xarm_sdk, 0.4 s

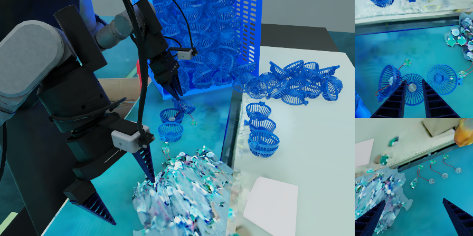R 366 -297 198, 52 -13 -85, -35 -94 -7, 103. L 330 217 118, 52 -4 -85, -8 -100 0, 30. Camera 523 -622 599, -19 81 -55, 97 23 0
right.set_servo_cartesian([366.5, -297.1, 198.5, -175.4, -31.9, -22.7])
right.set_gripper_position(850)
left.set_servo_cartesian([330.0, 216.5, 118.2, -179.9, -31.7, -4.8])
left.set_gripper_position(245)

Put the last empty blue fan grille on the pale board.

right.set_servo_cartesian([366.6, -297.1, 198.4, -175.4, -31.9, -22.7])
left.set_servo_cartesian([302.1, 160.6, 97.0, -172.8, -31.5, -17.2])
left.set_gripper_position(251)
